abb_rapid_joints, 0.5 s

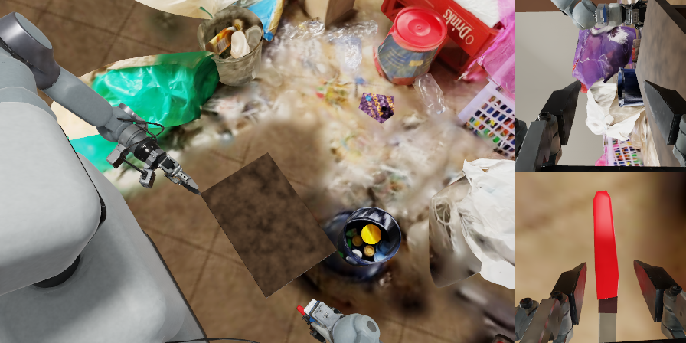R joints -28 39 -52 74 -10 -1 -45, 322 -284 22, -6 20 -98, 95 31 0, 43. L joints 49 -26 58 -76 69 -10 -72, 220 163 245, 32 -95 0, 0 1 -100, 55. Camera 170 -207 1371, 18 27 -95, 84 -54 0
T_ROB_R: MoveAbsJ [-28.5,39.4,-51.9,74.0,-10.0,-1.4,-45.1], vmax, fine, tool0;
T_ROB_R: g_MoveTo 42.6;
T_ROB_L: MoveAbsJ [48.7,-26.4,57.5,-76.4,69.2,-9.7,-71.9], vmax, fine, tool0;
T_ROB_L: g_MoveTo 54.7;

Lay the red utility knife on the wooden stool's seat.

T_ROB_R: MoveAbsJ [-28.7,39.8,-52.0,73.4,-10.0,-1.2,-44.9], vmax, fine, tool0;
T_ROB_R: g_MoveTo 3.3;
T_ROB_L: g_MoveTo 55.0;
